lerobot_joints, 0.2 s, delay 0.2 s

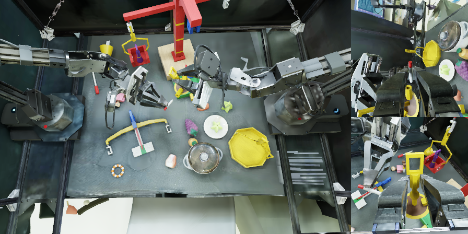R joints 9 -13 32 99 -30 -93, 31 -12 286, 35 87 -36, 94 -33 10, 15. L joints 17 -5 41 -104 54 -160, -41 30 252, -59 -79 -17, -14 30 -94, 5. Camera -257 -3 828, 29 0 -96, -2 -100 0
{"right_j1.pos": 8.7, "right_j2.pos": -13.3, "right_j3.pos": 32.4, "right_j4.pos": 98.7, "right_j5.pos": -29.8, "right_j6.pos": -93.4, "right_grip.pos": 24, "left_j1.pos": 17.0, "left_j2.pos": -5.0, "left_j3.pos": 40.7, "left_j4.pos": -104.1, "left_j5.pos": 53.7, "left_j6.pos": -160.5, "left_grip.pos": 8}

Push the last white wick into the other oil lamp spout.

{"right_j1.pos": 8.1, "right_j2.pos": -11.5, "right_j3.pos": 30.1, "right_j4.pos": 97.1, "right_j5.pos": -29.6, "right_j6.pos": -91.8, "right_grip.pos": 0, "left_j1.pos": 16.1, "left_j2.pos": -8.2, "left_j3.pos": 44.1, "left_j4.pos": -110.4, "left_j5.pos": 52.4, "left_j6.pos": -158.9, "left_grip.pos": 0}
